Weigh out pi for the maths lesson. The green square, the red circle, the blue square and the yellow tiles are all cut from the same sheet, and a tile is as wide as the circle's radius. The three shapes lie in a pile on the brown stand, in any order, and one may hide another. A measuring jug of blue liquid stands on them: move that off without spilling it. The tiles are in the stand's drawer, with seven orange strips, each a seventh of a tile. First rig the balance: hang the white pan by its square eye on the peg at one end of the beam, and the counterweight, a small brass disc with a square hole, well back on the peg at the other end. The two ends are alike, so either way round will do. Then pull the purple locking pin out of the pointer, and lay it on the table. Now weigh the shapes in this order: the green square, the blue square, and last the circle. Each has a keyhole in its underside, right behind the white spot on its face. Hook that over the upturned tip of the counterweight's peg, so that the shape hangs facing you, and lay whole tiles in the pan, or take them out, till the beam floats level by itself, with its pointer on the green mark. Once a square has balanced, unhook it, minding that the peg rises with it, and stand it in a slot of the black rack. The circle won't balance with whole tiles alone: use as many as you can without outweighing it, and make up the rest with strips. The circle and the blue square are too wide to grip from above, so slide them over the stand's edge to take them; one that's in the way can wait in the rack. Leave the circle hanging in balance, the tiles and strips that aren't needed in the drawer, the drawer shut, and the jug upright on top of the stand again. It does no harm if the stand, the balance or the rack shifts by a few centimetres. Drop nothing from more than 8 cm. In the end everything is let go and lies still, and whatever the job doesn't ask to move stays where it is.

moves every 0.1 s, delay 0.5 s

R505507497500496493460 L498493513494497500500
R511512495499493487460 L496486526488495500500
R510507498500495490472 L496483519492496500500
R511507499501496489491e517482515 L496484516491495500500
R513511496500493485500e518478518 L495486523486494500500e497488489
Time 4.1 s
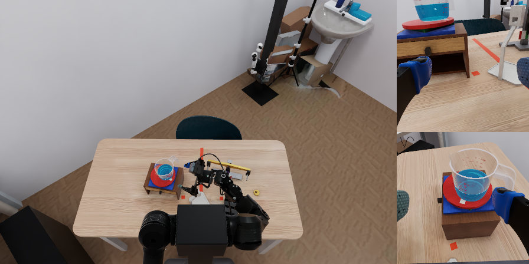C555 R479754362408534520521499598089e559748314 L464789325525494597597507475096e459742256

R513508500501495488500 L496483519492496500500e492491493
R513506502501495489500 L499484519492497500500
R513511497500493486500 L496487524486495501500
R510507499500495489500e509483513 L497483521493496500500e493499500
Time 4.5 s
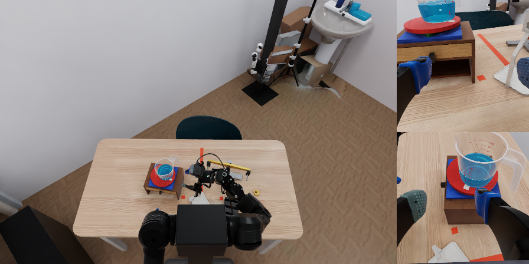C555 R482758359412547512513498599055e561746316 L463785332520508598598504480096e460739253

R510506499500495489500e509480515 L496482522493496500500e490502504
R515510499501494485500 L497485526487496501500
R512507502501496489500 L499480524494497501500
R509506500500495490500 L498480524495497500500
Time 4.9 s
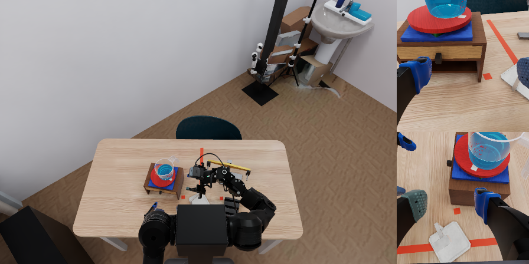C555 R487764357422563504503496600055e565740321 L461780342513525596599501486096e459737251

R510508498500495489500e501487511 L496486523491496500500e489513518
R508507498500495490500e501487511 L497479526495496500500e487515522
R505502501501497494500 L501486517
R505501503501498495500 L500488514498500500500
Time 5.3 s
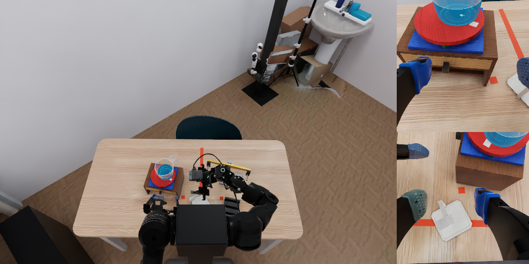C555 R491768355433574498494497600055e567735325 L460774350507537593600500492096e458739254

R505503501500497494500 L499491513496498500500
R504503500500497495500 L499487515498498501500
R502501500500498496500 L500490513498499500500
R501501500500498497500 L500491511
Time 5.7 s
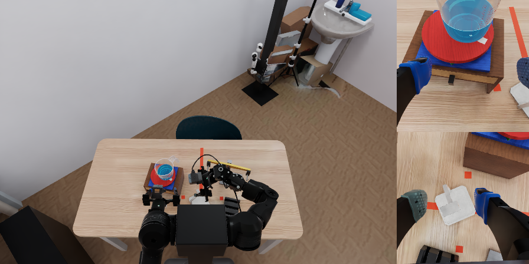C555 R494771354444583494487499599055e567732328 L458771356502548588600500498096e456743259

R501501501500498497500 L500491510499500500500
R501501501500498497500 L499493508498499501500
R501500500500499497500 L500492509499499501500
R500499500 L500493508
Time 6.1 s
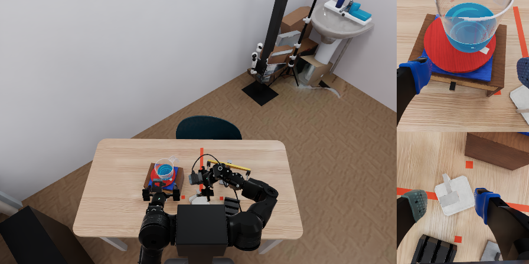C555 R497773353451587492484500599055e566731329 L457769360499555584600499502096e455747265

R499499501 L500494506
R499498502 L500496503
R499498502 L500498501
R499498502
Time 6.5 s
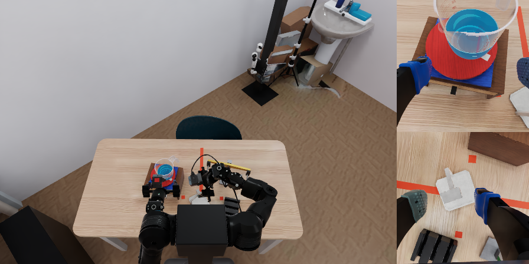C555 R498774353456589490482501598055e566731329 L457768362498558581600500503096e454749269

R499498502
R498498501
R499498501
hold
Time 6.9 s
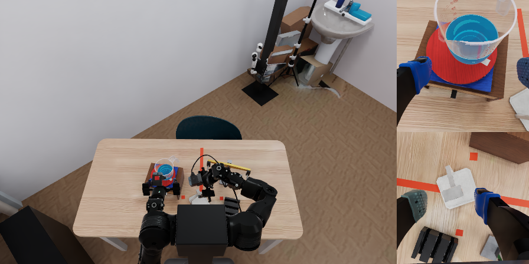C555 R498774353456589491481501598055e566730330 L457766364498557582600500503096e454750270

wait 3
R499508499501499500500 L501502507499500499500
R499516500 L501503513
R499521498 L501503518
R498522495499499500500 L501503519500499499500
R498515495 L501503518
R499507495 L500502517
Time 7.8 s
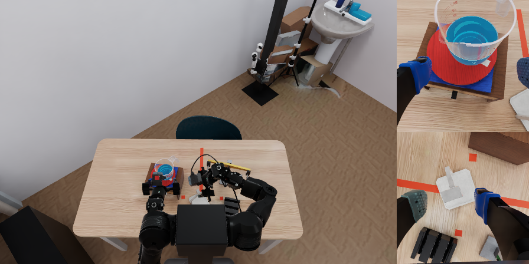C555 R498774354456589492481499598055e565731330 L457766365498557582600500503096e454750272

R500503497 L500501511
R500502498500500500460 L501501509
R500502498500500500460 L501503509
R501502498499500500471 L501503510
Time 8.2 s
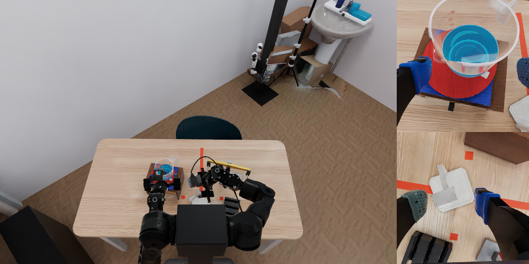C555 R497781354456589493481499598055e564733329 L457768372498558581600499503096e453752278

R501502498499500499486 L501501506
R500502498500500500486 L501501505
R500501498500500500486 L501502506
R501502499 L501503508
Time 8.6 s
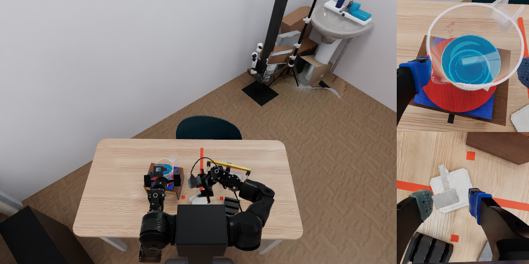C555 R497781354456589493481498598027e564733329 L457768376498558582600499503096e453753282

L501502508e497500508
L501502505e496499505
L500501503
hold
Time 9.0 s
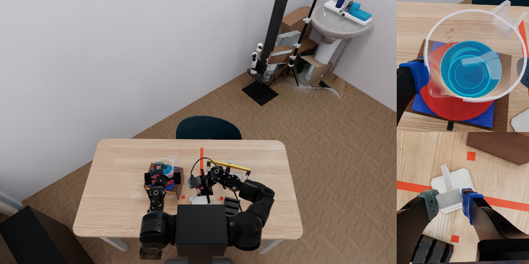C555 R497781353455589492480499598027e564733329 L457768378498558582600499503096e453753285

L499501500500500500477
L499501500500500500477
L500501499500500500486
L500501499500500500486
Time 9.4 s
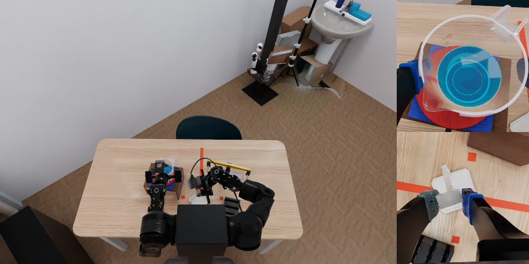C555 R497781353455589492480499598027e564733329 L458769380498558581600498503096e453754287

L500501500500500500486
hold
hold
hold
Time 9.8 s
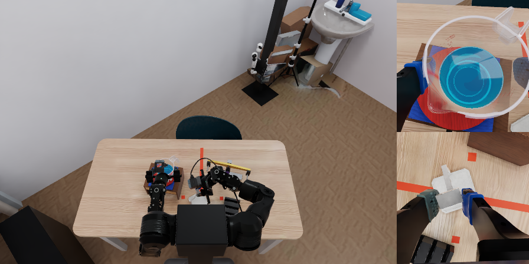C555 R497781353455589492480499598027e564733329 L457769380498558582600498503088e452754287

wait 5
R500494500 L500494500
R500488500 L500488500
R501489504500507501490 L500483500
R501491509501516502490 L500478502
R503494509501518502490 L484483501503500500490
R502494507501517502490 L469491498503500500490
R501495505501512502490 L469497497502498501490
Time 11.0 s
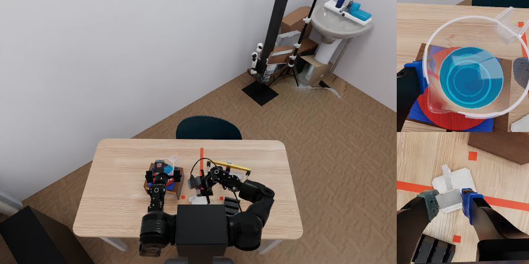C555 R497781352457590491481501598027e565733328 L458769379498560580600498503088e452753287

R500495505501511503490e501509490 L470501496
R501495506501514502490e500510489 L468500497
R500496505500513503490 L465499498
R499496504501512503490 L465499497
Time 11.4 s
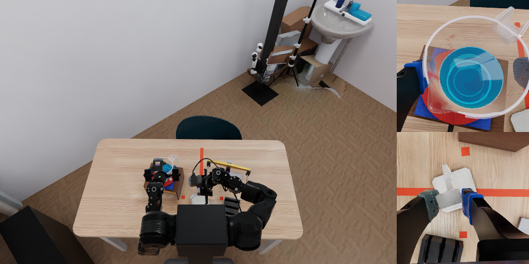C555 R498780355456590503505500600027e566734326 L451764379499558581600498504088e449753287

R501495507501514502490 L464498498
R501495506501512502490 L465498498
R501495507502512502490 L466499498
R501495508502514502490 L465500497
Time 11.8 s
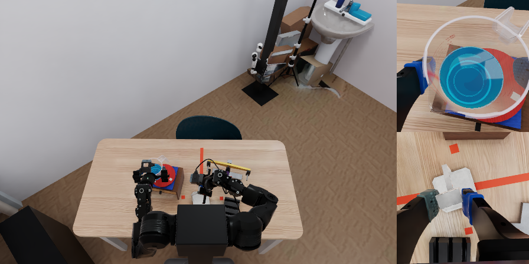C555 R499780356457590510522500597027e567736323 L439765377499558581600497504088e444750285

R501495507501513502490 L466499497501500502490
R500495506501513502490 L468505496
R500495507502514502490 L468510496
R499495506502512502490 L471512495
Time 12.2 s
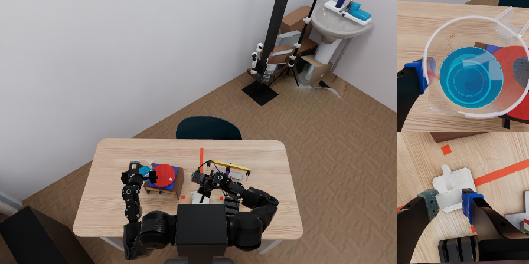C555 R500780357459590517538499593027e567738322 L428765376499558581600497503088e440748285

R498495506502512502490 L477518494
R498494506502513503490 L482524494
R498494505502511503490 L486525493
R498494506501512502490 L492527493e493495498
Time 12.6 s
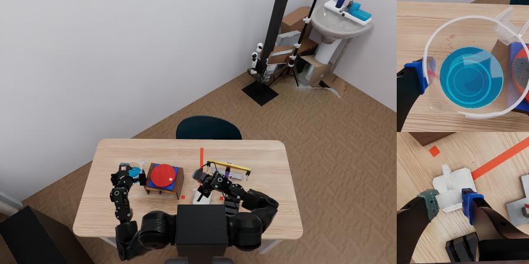C555 R502780359464590525556499583027e567739320 L416769374499558581600499502088e436746284

R498494507501514502490 L496528494e493495499
R497494507502512502490 L496528492
R498494505502512502490 L496530492
R498494506502513502490 L498530494
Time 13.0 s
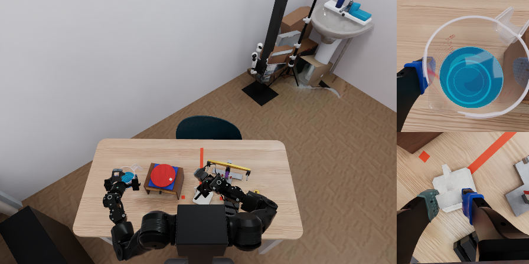C555 R502780360469589532569499572027e566741319 L408779370497559581600499504088e434745284

R498495506502511503490e489511493 L499526497
R498495507502513503490e486513491 L501522500
R498496505501515503490 L502516504e497499514
R496496503501512502490 L502511506e496497513
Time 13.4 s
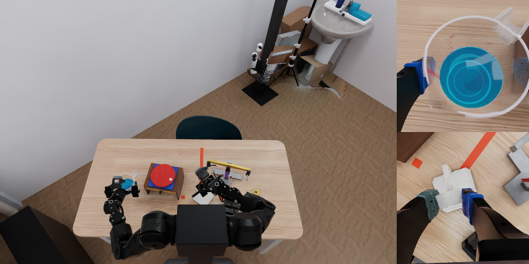C555 R503780362476590537582498557027e564743318 L406791367497559581600500503088e433744285

R498495506502514502490 L500507505
R499495507502516502490e481512492 L497504506
R499496506502510502490e481513489 L499503505
R497498504501512503490 L501502503
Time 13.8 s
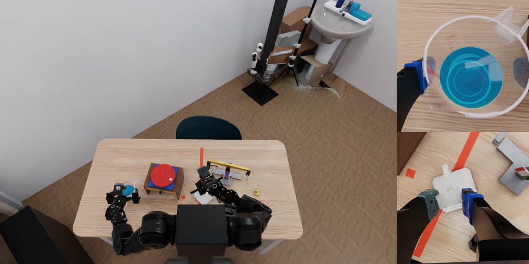C555 R504779363483589542592499539027e560746316 L407803364499559580600498503088e433745289

R499499504500517502490 L501502501
R498498505500519503490
R496500503500518504490 L501502500
R496503502500510503490 L501502499
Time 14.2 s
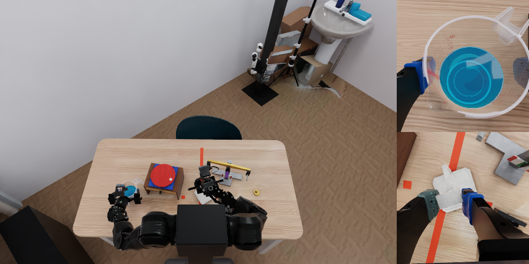C555 R504778364490588546597499523027e555749314 L406804366498557582600499503088e433744292

R495505500500503503490
R499505502e484504486 L501502499e495496501
R501502504e481504485 Le494496501
R498501502 L501501498
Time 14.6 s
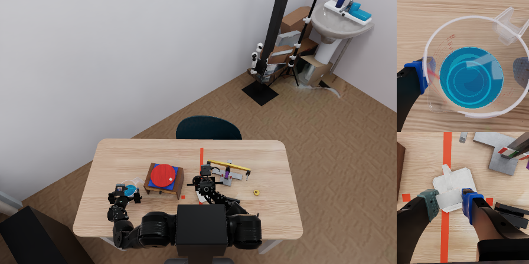C555 R506779366502588548600498500027e546754308 L406804366498557582600499503088e433744293

R498500501 L500501499
hold
R500499502
R500499502
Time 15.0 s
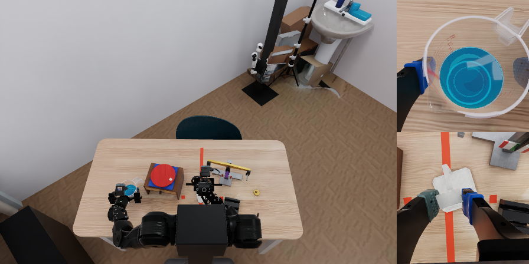C555 R505781366502588548600499497027e540756304 L406804367498557582600499503088e432744293

hold
hold
hold
hold
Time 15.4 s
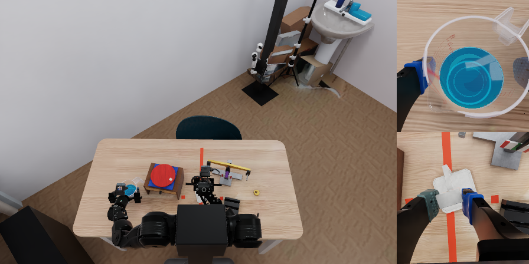C555 R505781366502588547600500497027e538756302 L406804367498557582600499503088e432743293

R500499501500500500522 L500500500500500499514
R500499501500500500522 L500500500500500499509
R500499501500500500516 L500499501500500500507
L500496504
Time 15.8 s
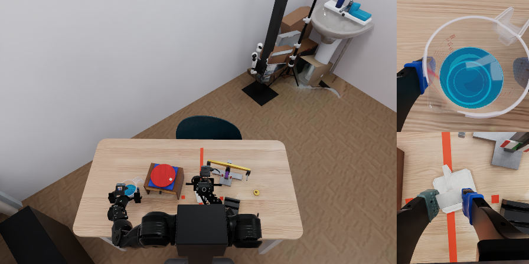C555 R505781366501588547600500497027e538756302 L406804367498557582600499503088e431743293

L500496503
L499497502
L500498501
hold
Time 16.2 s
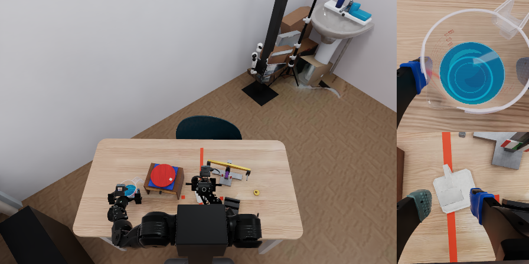C555 R505781366501588547600500497047e537756302 L406806366498559581600499503095e431743293

hold
L498499495
L498499491
R500491495 L498499488
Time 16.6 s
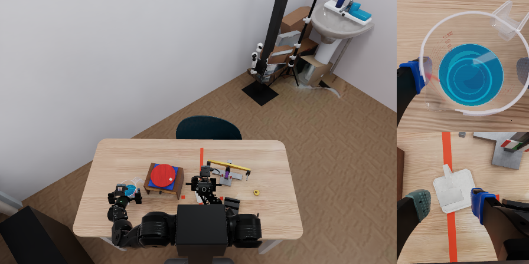C555 R505781366501588547600500497047e537756302 L406805366499558581600499502095e431743293

R500482491e488501490 L497499487500499501500
R499476490e484501488 L496499488
R495479486 L497500487
R511488488501501501500 L497499484
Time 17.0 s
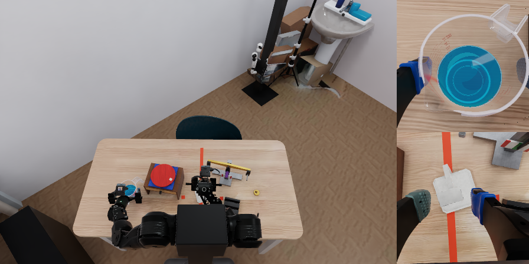C555 R505781366501588547600500497047e537756301 L406805365499557582600498502095e431743291

R528496492502502500500 L498498482
R540503491501503498500e515502477 L498500479
R530504493501503497500e507501480 L499500484
R527505491501503499500 L498500484e493491488
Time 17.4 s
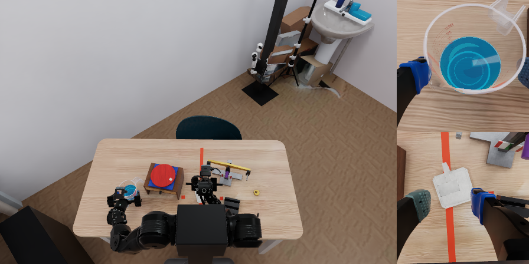C555 R505773362501588547600500497047e536757298 L406804361498557582600498503095e431742286

R532504491501502499500 L498498483e493490487
R542503491502504497500 L499500478
R530502493501503497500 L499501483
R529503492500502497500 L503488491497500501460
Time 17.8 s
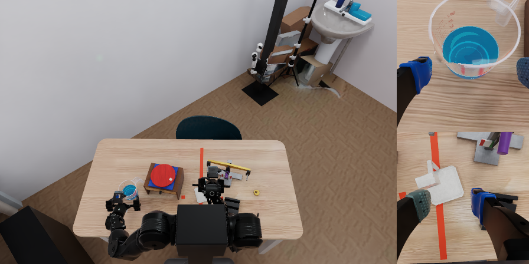C555 R516772360504587549600499493047e539757294 L406804355498557582600498503095e430741281

R533503492501502498500e512496481 L508474499495499501460
R541502491502503496500e515494478 L512467500495501500473
R528503492501502498500 L509479496496501500492
R528503492501502498500 L508480495495501500500
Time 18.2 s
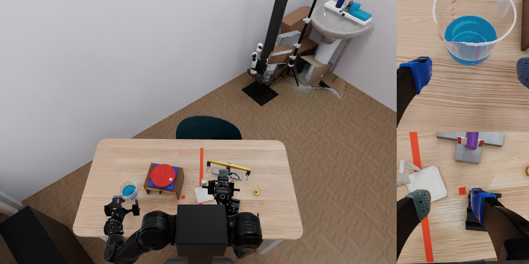C555 R527773358506586550599499490047e545756287 L406803349498557582600498503095e428737276

R533502492501502498500 L510476496493500500500
R541502490501503496500 L514468500495501500500
R529502492501502497500 L510479498496501500500
R528507493500503497500 L514483498495501500500
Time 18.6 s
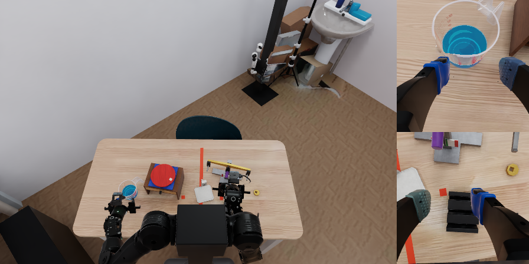C555 R539774356509585552599498487047e550755282 L409792350497560580600498504055e426732270

R532511495501503498500 L519481499494499500500
R539514494501504497500 L527475503496501499500
R527510494500503497500 L519484501497501499500
R521515497495505500500 L522490502
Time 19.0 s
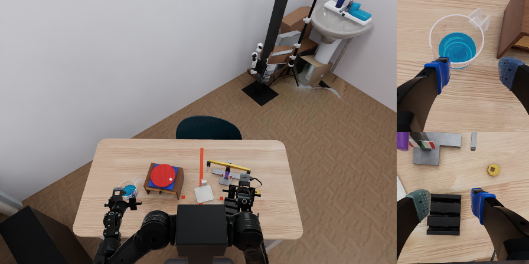C555 R552774354511583554599497484047e555752276 L413782350497567574600498506055e425726266

R520521501492506504500 L529491504498501500500
R524523504492508504500 L538489506499504499500e496500506
R521524508493509504500 L538492508500504499500
R517529510492509505500 L538496508501503499500
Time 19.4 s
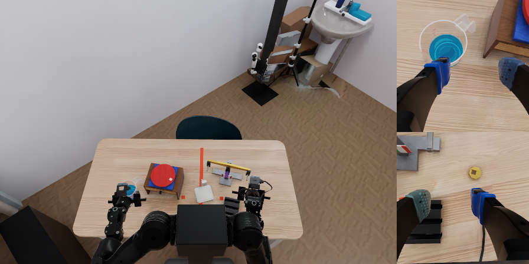C555 R562778354516582555598495480047e557750274 L421774351498570571600497506055e424723265

R514531512492509505500 L539496509501503499500
R512530514492509505500 L540495510501503499500
R511529516492509505500 L540494511501503499500
R511528517492509505500 L539494511502503499500
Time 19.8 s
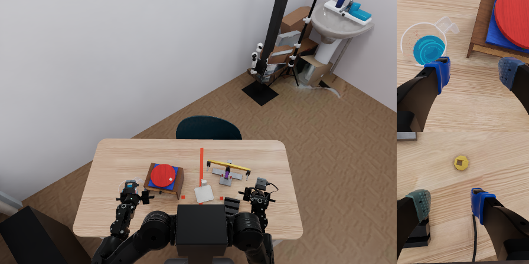C555 R570788354516589544596497471047e558751278 L432772352498572569600497506055e423724266

R507520521493509505500 L539493512503502499500
R502512524493509506500 L540494512502502498500
R499507527493509506500 L541493512502503497500e524533518
R500502519496505503500 L540492513502502498500e530534516
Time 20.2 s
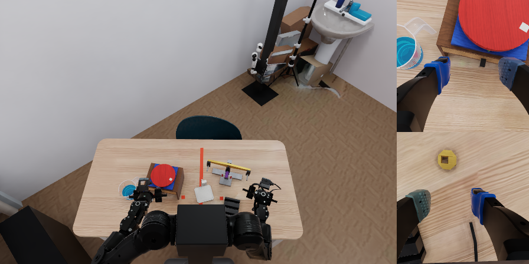C555 R576803358513595527591499458047e557753291 L448772355500573568600497504055e423729273

R500497512 L542494511502501496500
R500497505 L542494511502501496500
R500499501 L541495511501501498500
L541494511502502498500e539523516
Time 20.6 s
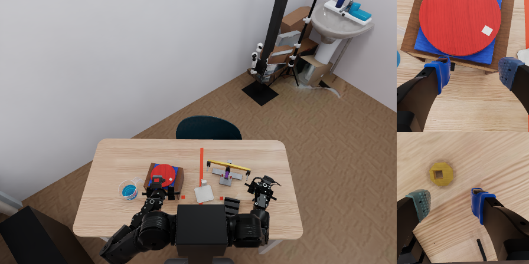C555 R577809363510598515585500448047e557753301 L460772358501574568600497502055e427737280

L541494511502502498500e544522510
L541497508500500496500
L542498507500501497500
L538496508500502498500e539510507
